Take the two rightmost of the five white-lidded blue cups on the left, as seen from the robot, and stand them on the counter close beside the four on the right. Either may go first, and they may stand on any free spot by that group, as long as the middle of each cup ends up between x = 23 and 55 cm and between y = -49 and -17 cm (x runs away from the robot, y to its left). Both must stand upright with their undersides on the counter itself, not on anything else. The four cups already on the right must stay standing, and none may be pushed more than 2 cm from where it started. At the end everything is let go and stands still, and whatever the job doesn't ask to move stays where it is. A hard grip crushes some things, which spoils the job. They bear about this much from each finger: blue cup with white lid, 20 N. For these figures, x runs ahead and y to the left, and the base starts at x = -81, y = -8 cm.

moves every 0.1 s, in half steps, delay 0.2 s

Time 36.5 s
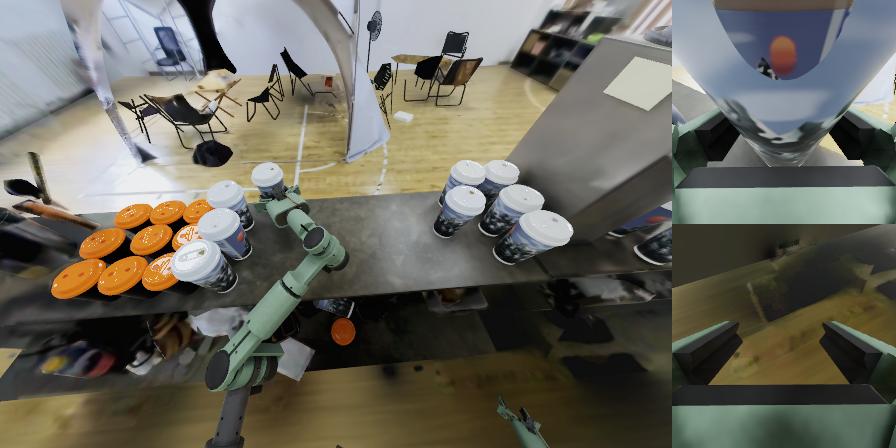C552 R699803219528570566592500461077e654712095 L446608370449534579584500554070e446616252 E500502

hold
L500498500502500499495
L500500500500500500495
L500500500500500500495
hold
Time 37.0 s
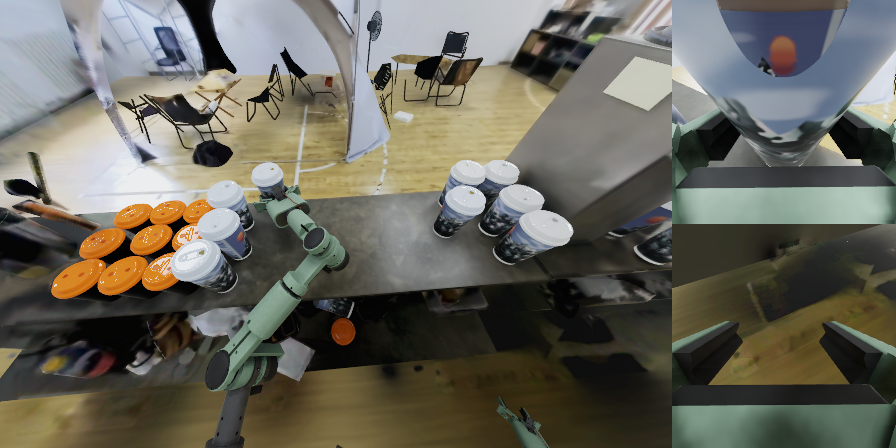C552 R699803219528570566592500461077e654712095 L446608370449534579584500554068e446616252 E500502

hold
hold
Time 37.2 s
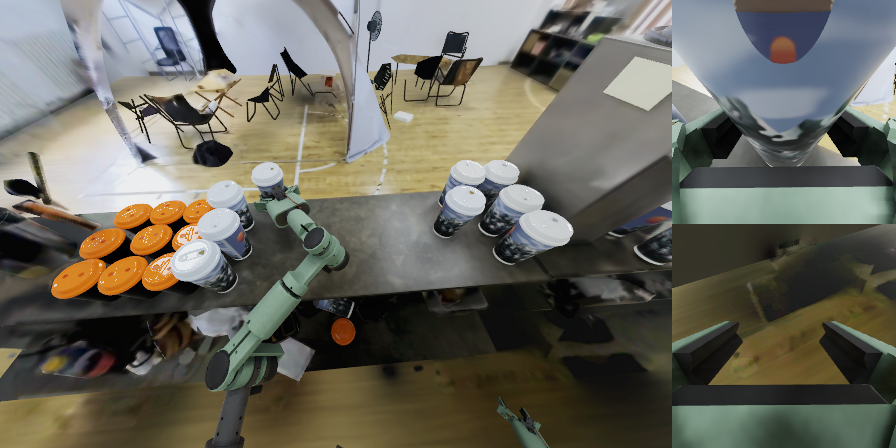C552 R699803219528570566592500461077e654712095 L446608370449534579584500554067e446616252 E500502

L500492500500500500495
L500484500500500500507
L514468477
L526454453
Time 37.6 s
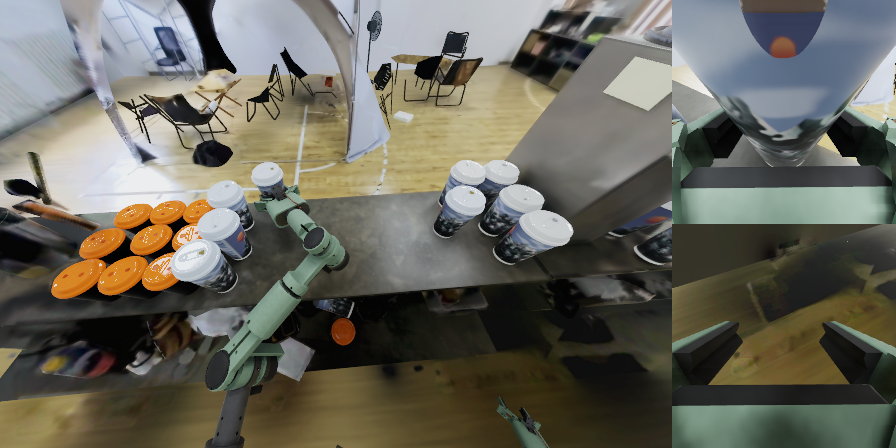C552 R699803219528570566592500461077e654712095 L446608371449535579584500554066e446616252 E500502

L539444437
L545440425
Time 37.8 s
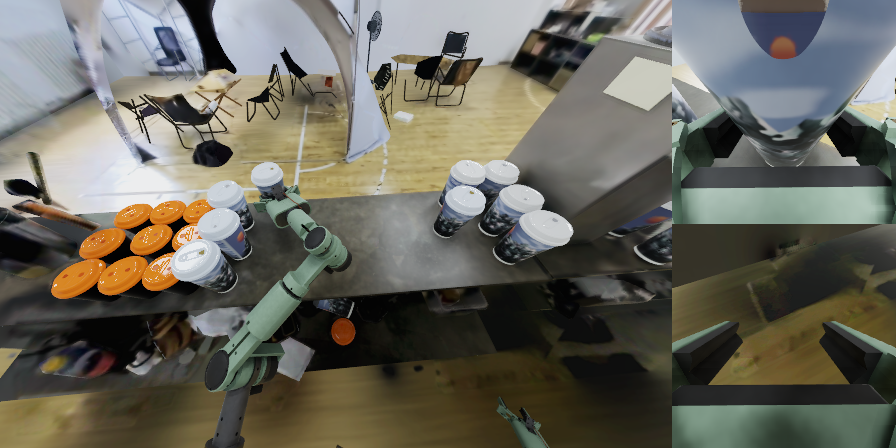C552 R699803219528570566592500461077e654712095 L449604365449535578584500554066e446614252 E500502

L526464457
L507488491
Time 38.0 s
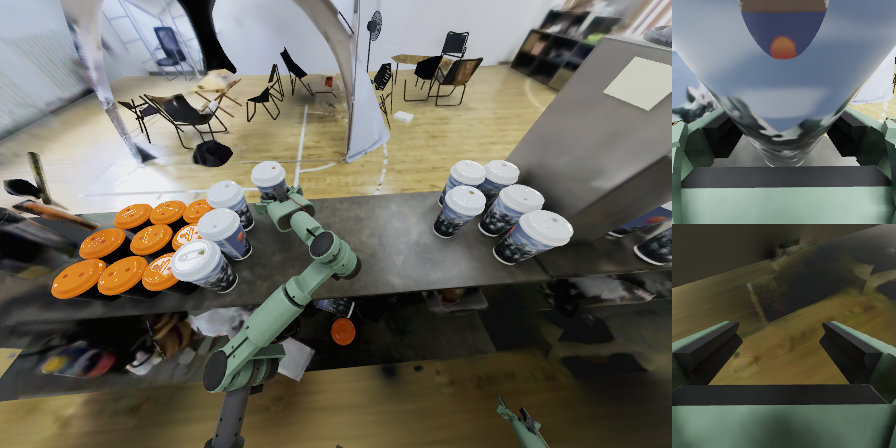C552 R699803219528570566592500461077e654712095 L454598357449535578584501555066e447612252 E500502

hold
hold
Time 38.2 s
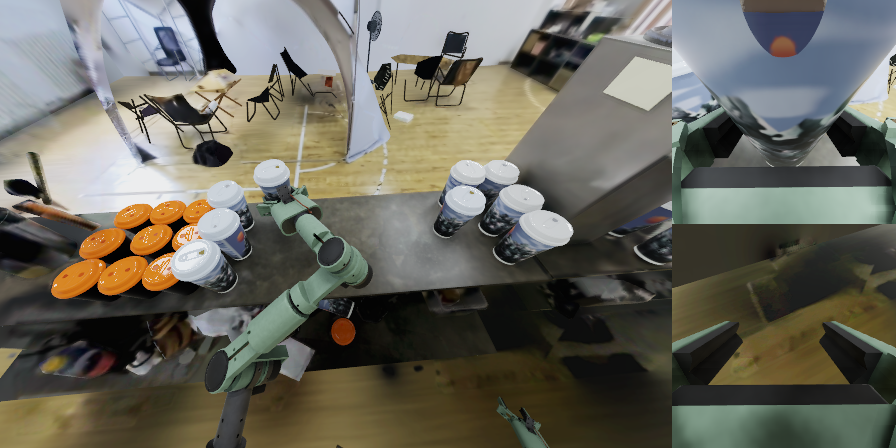C552 R699803219528570566592500461077e654712095 L456597356449535579584500554066e448611252 E500502

hold
hold
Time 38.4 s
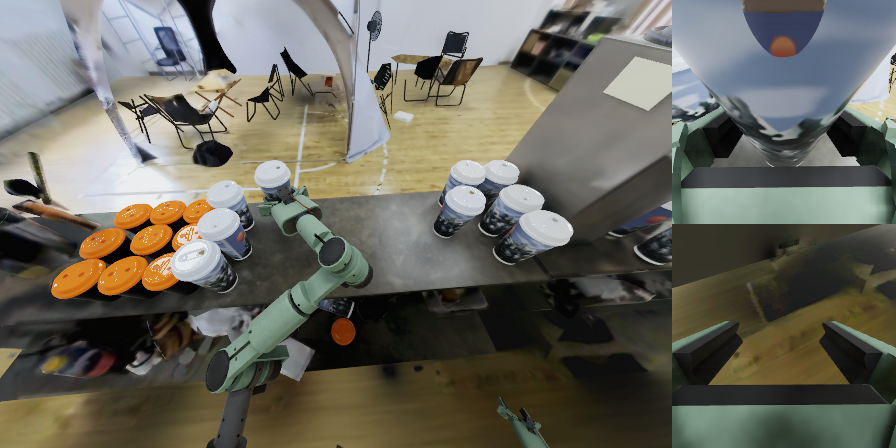C552 R699803219528570566592500461077e654712095 L456597356449535579584500554066e448612252 E500502

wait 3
L534500499500508500500e513504499
L629506493499528503500e549518499
L741514475496550506500e593534495
L824520442496568506500e629548482
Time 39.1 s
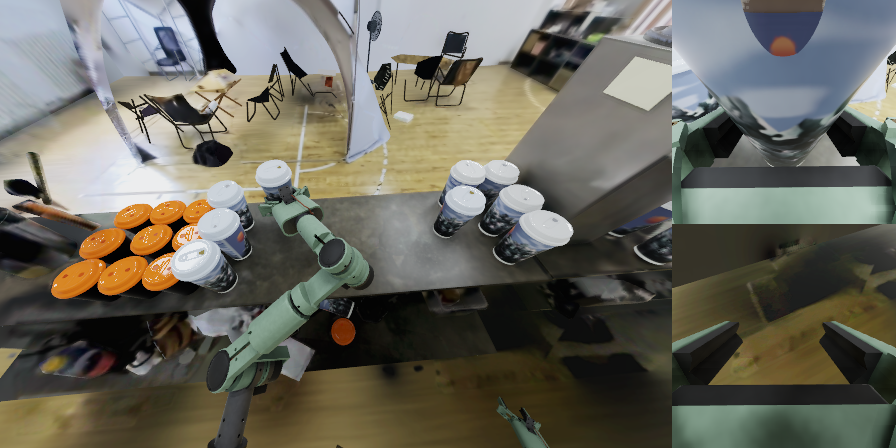C552 R699803220528570566592500461077e654712095 L466597355456535583588501547066e453614251 E500502

L700512456498544501500e579534487
L707514429500546500500e583540477
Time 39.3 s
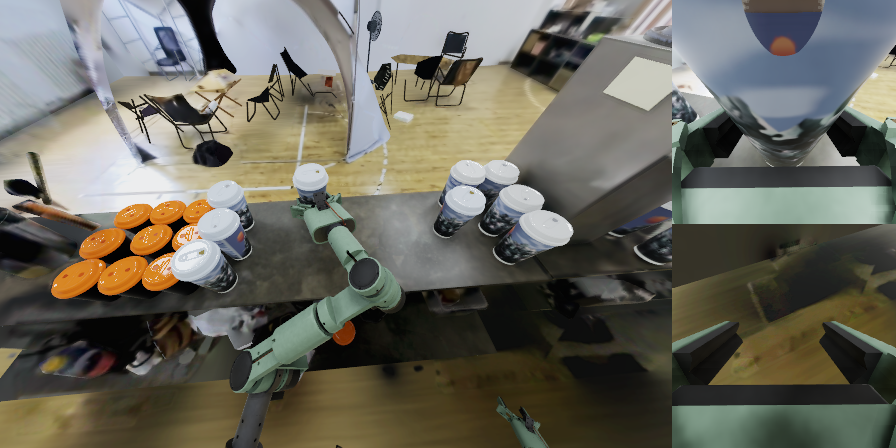C552 R699803220528570566592500461077e654712095 L501599350477535591597505523066e464618250 E500502

L796518369500568500500e628564453
L699514405499546498500e588542466
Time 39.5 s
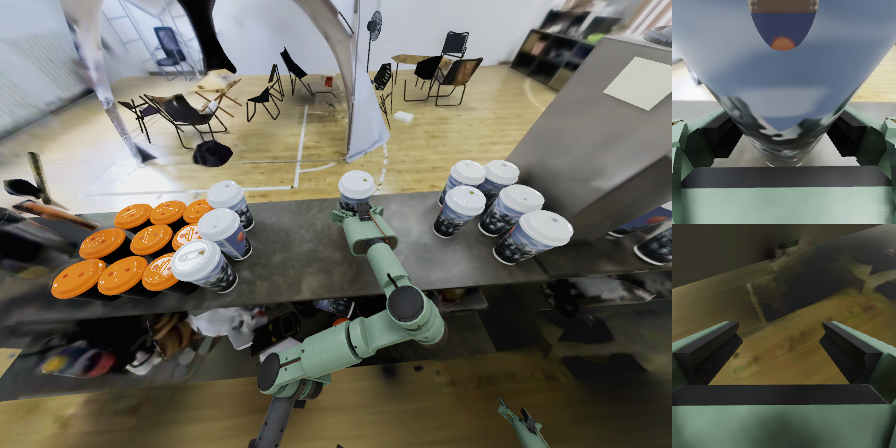C552 R700803218528570566592500461077e654712095 L520600344491535593600505508066e476623247 E500502

L663510401498540494500e577540460
L699510359500552494500e598556440
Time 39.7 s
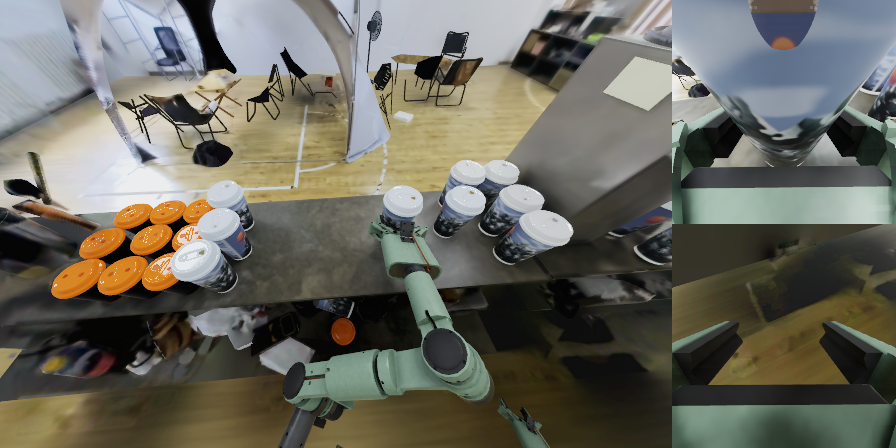C552 R700803219528570566592500460077e655712095 L549601331513535593599505485066e486628243 E500502

L678508360501548491500e589552437
L598506412498528494500e552532459
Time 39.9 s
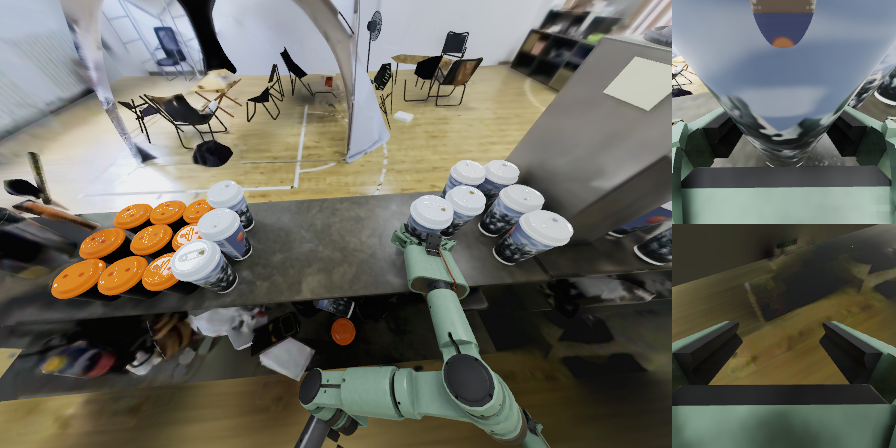C552 R700803219528570566592500461077e655712095 L568603316530535589594503467066e495633238 E500502

L535502469499510498500e519510483
L507500495
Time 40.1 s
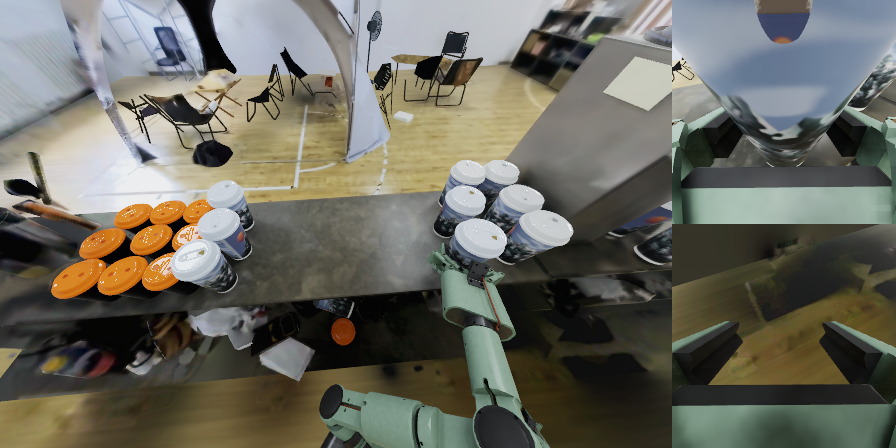C552 R701803218528570566592500460077e655712095 L582603306542535584590500456066e502637233 E500502

hold
hold
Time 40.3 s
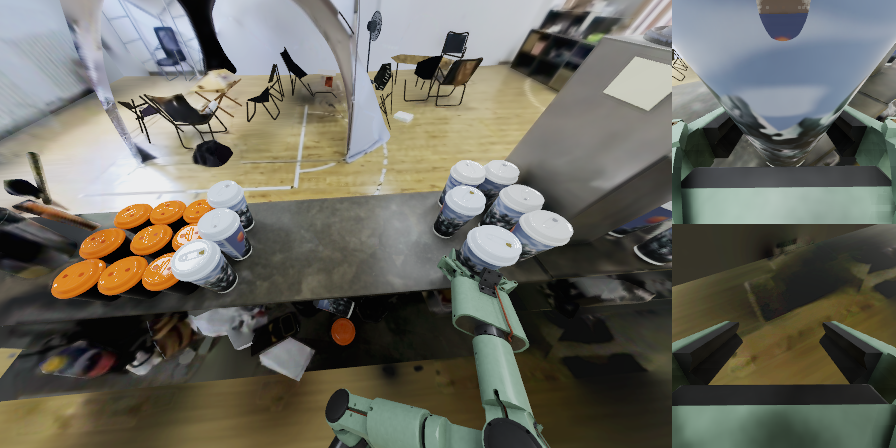C552 R701803218528570566592500460077e655712095 L582603305542535584589500455066e503638232 E500502

hold
L517512515e505502496
L550538538e514508488
L554546541e515508485
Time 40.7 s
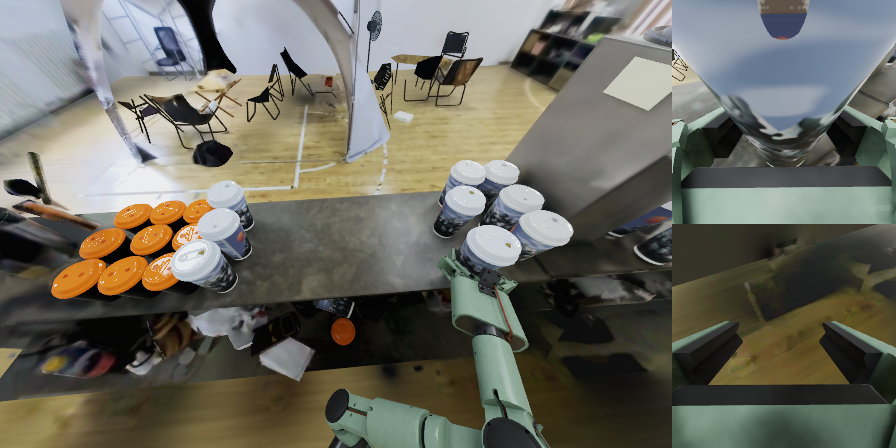C552 R701803218528570566592500460077e655712095 L584605309542534584590500456066e503638232 E500502

L527526517e510504492
L505506502
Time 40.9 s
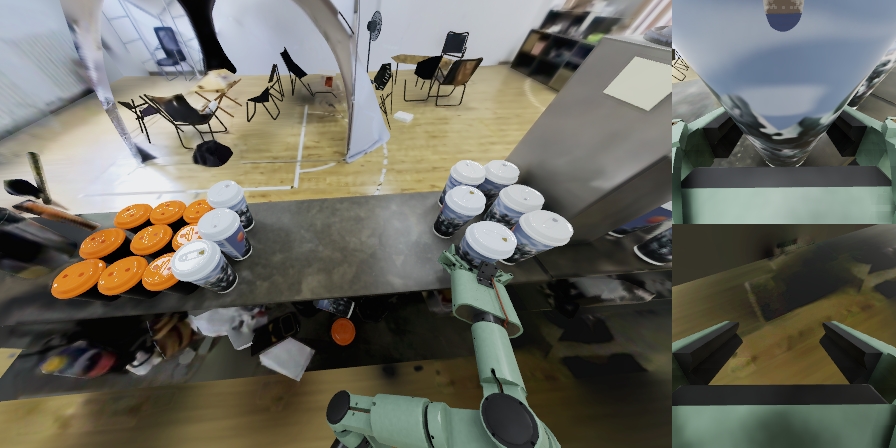C552 R701803218528570566592500460077e655712095 L588608312542534584590500456066e504639231 E500502

hold
hold
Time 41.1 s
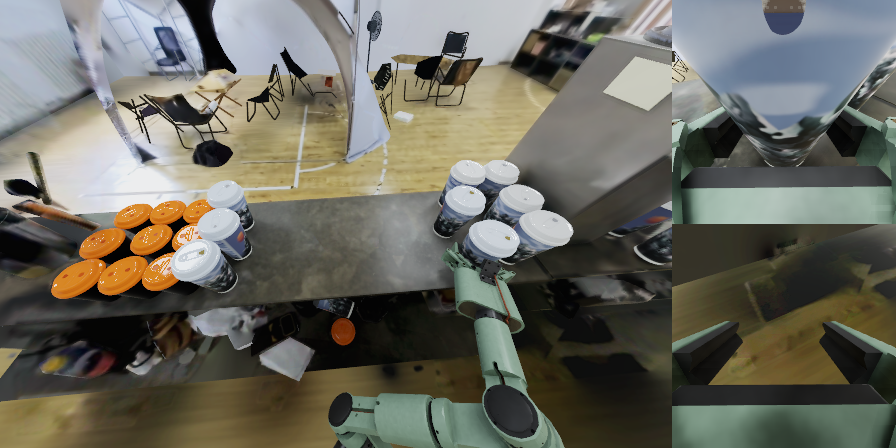C552 R701803218528570566592500460077e655712095 L589608313542533585590500456066e505639231 E500502

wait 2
L500500500500500500514
L500500500500500500509
L500500500500500500507
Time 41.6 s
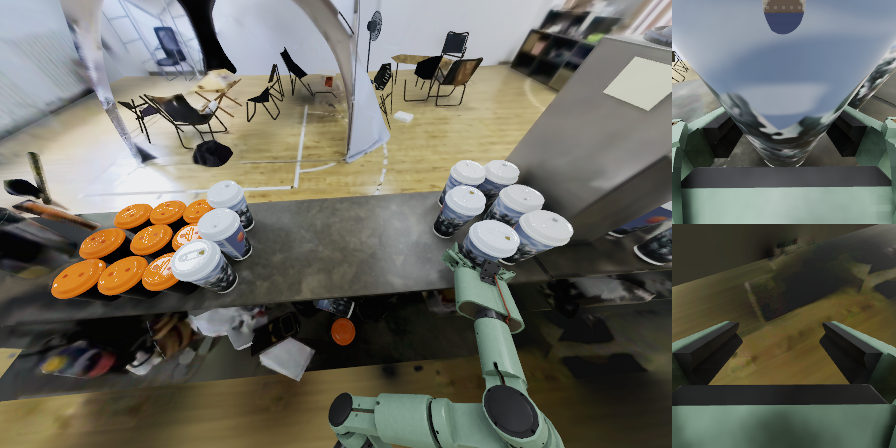C552 R701803218528570566592500460077e655712095 L589608313542533585590500456068e505639231 E500502

hold
hold
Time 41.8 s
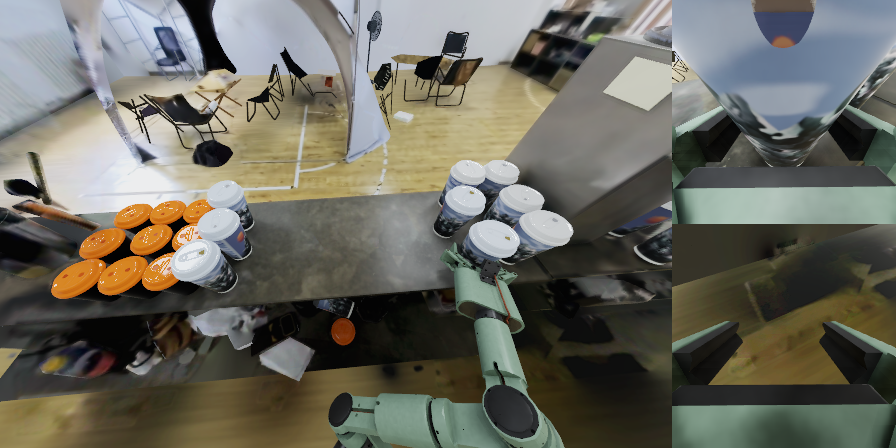C552 R701803218528570566592500460077e655712095 L589608313542533585590500456073e505639231 E500502

hold
hold
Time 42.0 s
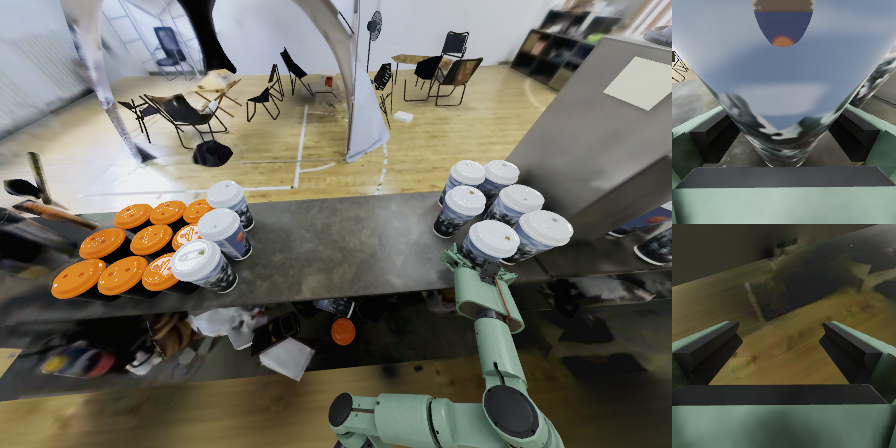C552 R701803218528570566592500460077e655712095 L589609313542533585590500456073e505640231 E500502

L499508498
L498518494
L495518489
L492516486
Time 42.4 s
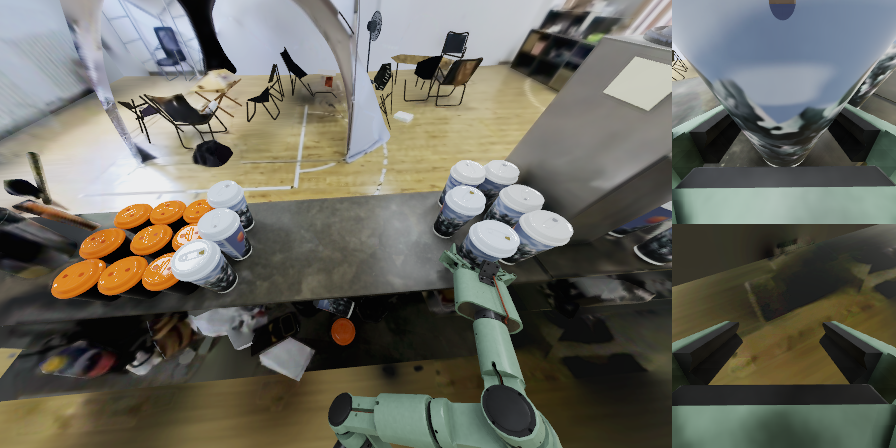C552 R701803218528570566592500460077e655712095 L589610312542534584590500456073e504641230 E500502

L490508480e484504509
L488500477e486496512
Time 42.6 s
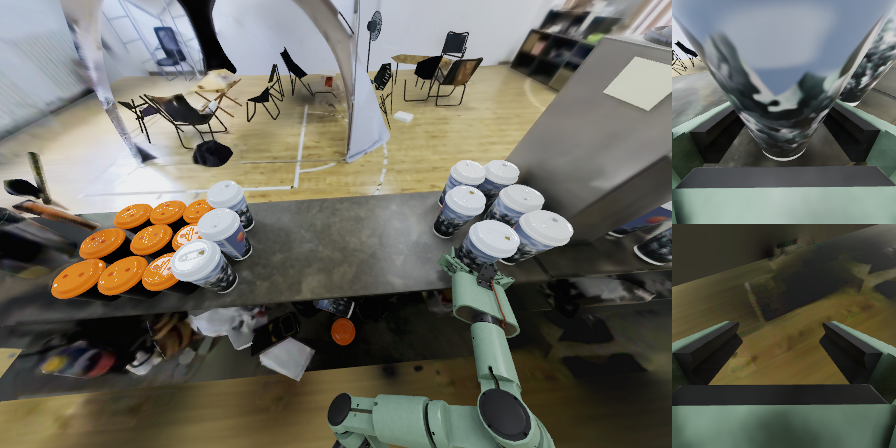C552 R701803218528570566592500460077e655712095 L588612309542534584590500455073e503643231 E500502

L492496486
L483478470
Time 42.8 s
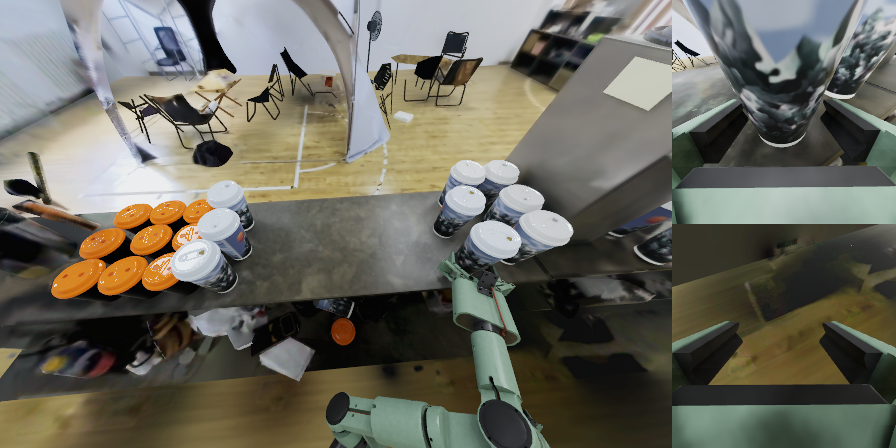C552 R701803218528570566592500460077e655712095 L588612307542534584589500455073e503643231 E500502

L472460449
L474452442
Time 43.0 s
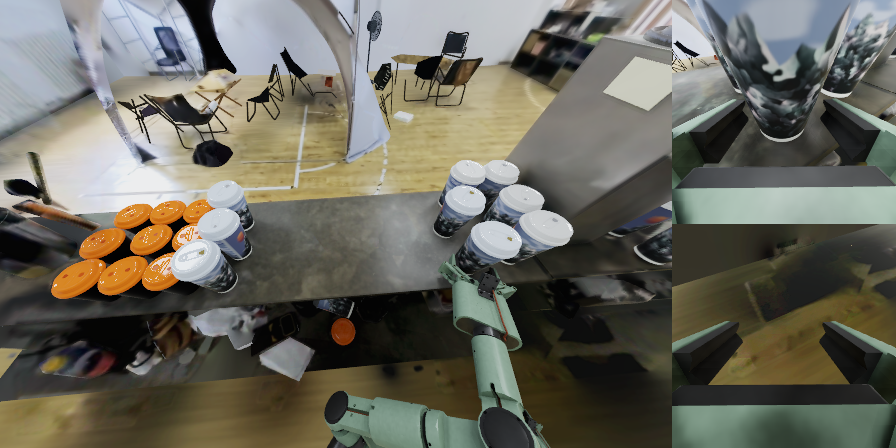C552 R701803218528570566592500460077e655712095 L586612304542534584590500455073e502642231 E500502

L472452442e503464507
L471452441e501460508
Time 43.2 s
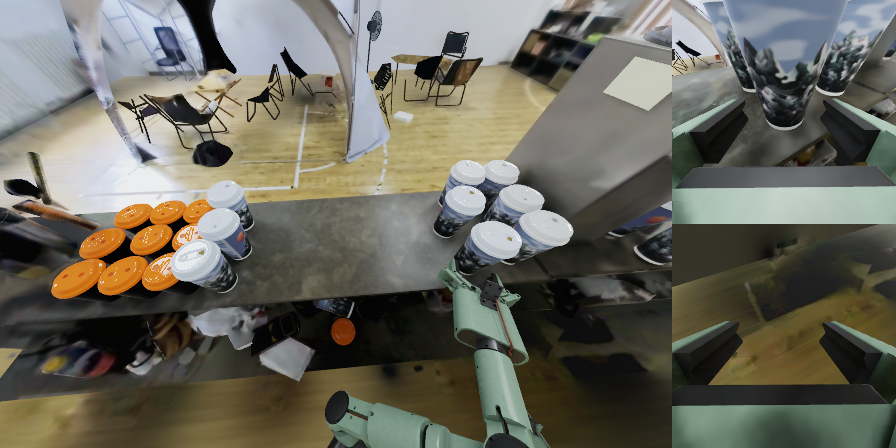C552 R701803218528570566592500460077e655712095 L582606299541534584590500456073e503640231 E500502

L471452441
L484470467
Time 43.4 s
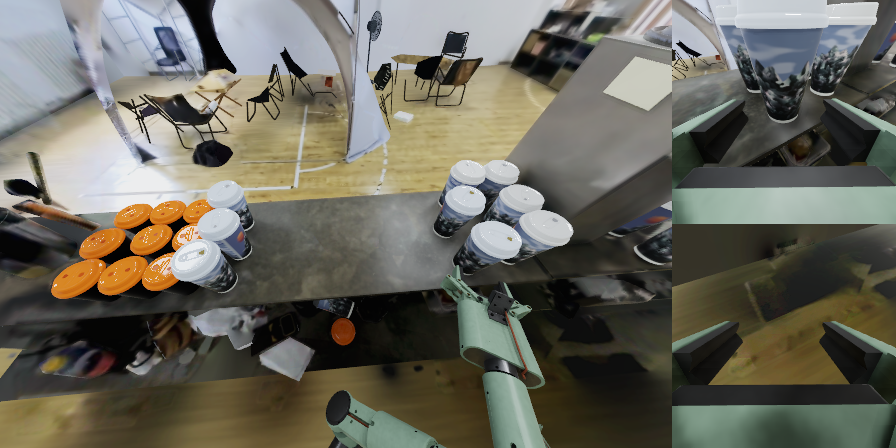C552 R701803218528570566592500460077e655712095 L580601291542534584589500455073e504637232 E500502

L497490493
hold
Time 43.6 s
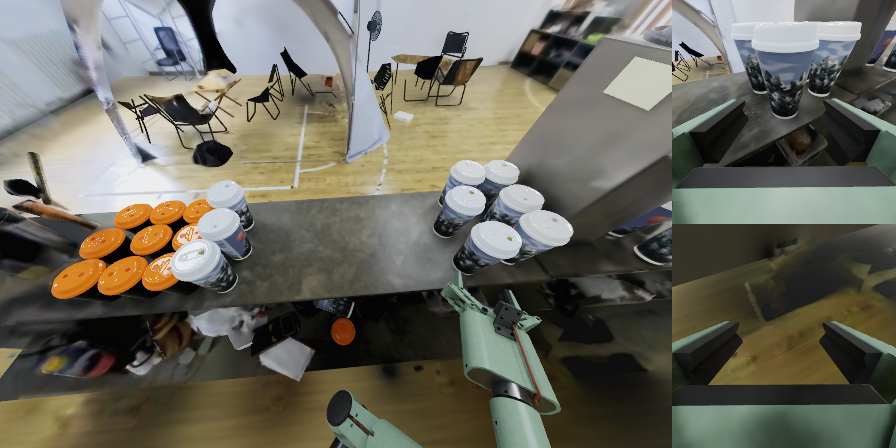C552 R701803218528570566592500460077e655712095 L577596288542533585590500456073e504635232 E500502

hold
hold
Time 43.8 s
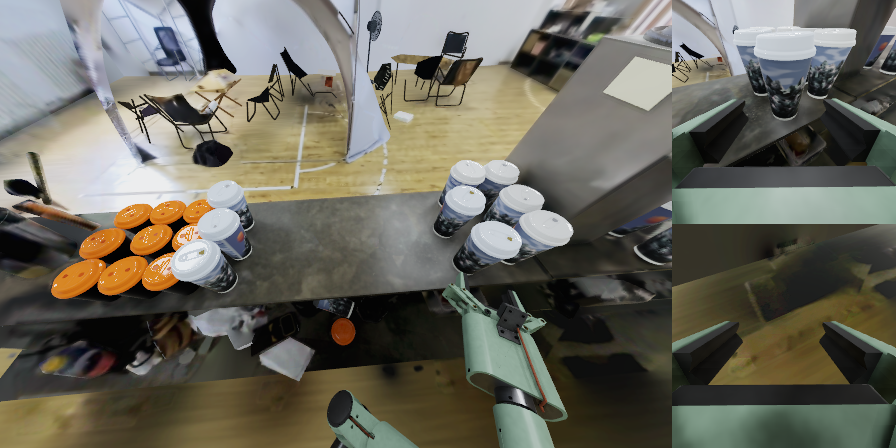C552 R701803218528570566592500460077e655712095 L577596288542533585590500456073e504634232 E500502

hold
hold
